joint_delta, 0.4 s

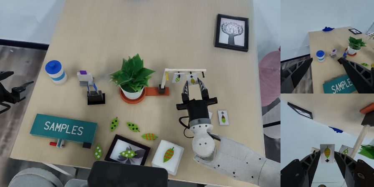R joints -45 -29 -4 -110 -142 16 55, 486 -166 168, 98 18 0, -17 94 -31, 38. L joints 129 -42 -152 -120 -39 53 -48, 356 415 285, 77 -29 -57, -34 -94 1, 80. Camera 20 -25 988, 43 6 -90, 13 -99 0

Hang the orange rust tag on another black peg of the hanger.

R502493501508502500497493
